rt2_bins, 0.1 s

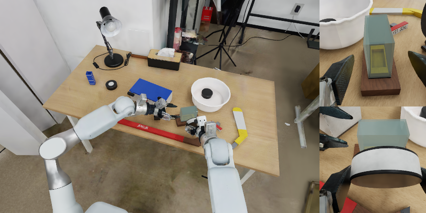R 593 -201 120, 73 36 -58, 44 -90 0, 76. L 647 -105 104, 41 -84 -36, -90 -44 0, 66. Camera 30 -184 952, 58 17 -79, 28 -96 0

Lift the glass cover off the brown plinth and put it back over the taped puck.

0 128 128 128 128 128 128 167 132 122 124 127 128 128 84
